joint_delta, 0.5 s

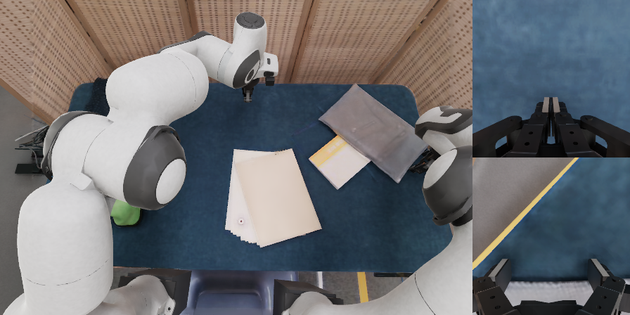R joints -24 41 -13 -105 16 144 39, 515 -633 10, 1 1 -100, -75 66 0, 74. L joints -11 46 -12 -82 10 128 15, 683 -4 84, 1 -1 -100, -100 -8 -1, 2. Camera 154 -17 858, 36 4 -93, 9 -100 -1

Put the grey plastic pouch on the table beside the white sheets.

R522537511583470454502501 L500500500500500500500498
